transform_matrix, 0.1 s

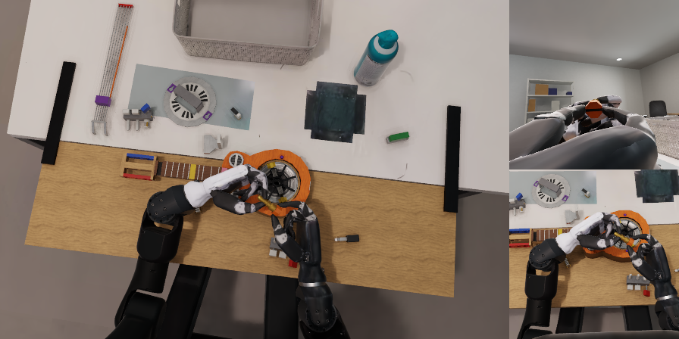R 398 -64 181, 37 78 50, 91 -41 -4, 18, tips -16 96 167, -15 141 177, -33 104 137, -39 104 115, -53 104 115. L 413 -35 194, -51 -70 49, 86 -45 26, 8, tips 42 113 145, 40 154 143, 50 116 106, 63 116 91, 86 113 82. Camera 297 -33 1038, 20 3 -98, 14 -99 0
right matrix: -0.167 0.913 0.372 0.398 -0.469 -0.405 0.785 -0.064 0.867 -0.044 0.496 0.181; gripper: 0.018; thumb: -0.016 0.096 0.167; index: -0.015 0.141 0.177; middle: -0.033 0.104 0.137; ring: -0.039 0.104 0.115; little: -0.053 0.104 0.115
left matrix: -0.036 0.857 -0.515 0.413 -0.553 -0.446 -0.704 -0.035 -0.832 0.259 0.490 0.194; gripper: 0.008; thumb: 0.042 0.113 0.145; index: 0.040 0.154 0.143; middle: 0.050 0.116 0.106; ring: 0.063 0.116 0.091; little: 0.086 0.113 0.082

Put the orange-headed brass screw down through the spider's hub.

right matrix: -0.166 0.913 0.372 0.398 -0.470 -0.405 0.784 -0.064 0.867 -0.045 0.496 0.181; gripper: 0.000
left matrix: -0.037 0.857 -0.513 0.413 -0.554 -0.445 -0.704 -0.035 -0.832 0.258 0.491 0.194; gripper: 0.022; thumb: 0.042 0.113 0.146; index: 0.040 0.154 0.144
